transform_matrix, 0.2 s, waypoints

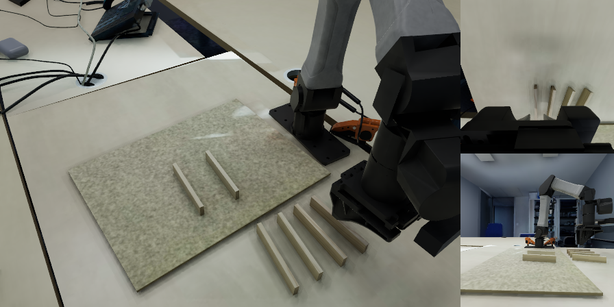R 114 224 59, -1 0 -100, 100 9 -1, 29. Camera 428 440 496, -35 -64 -68, -87 49 -1
matrix: -0.089 0.996 -0.006 0.114 0.996 0.089 0.003 0.224 0.004 -0.005 -1.000 0.059; gripper: 0.029

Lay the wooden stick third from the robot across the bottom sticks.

matrix: -0.085 0.996 -0.009 0.111 0.996 0.085 -0.009 0.218 -0.008 -0.010 -1.000 0.021; gripper: 0.030
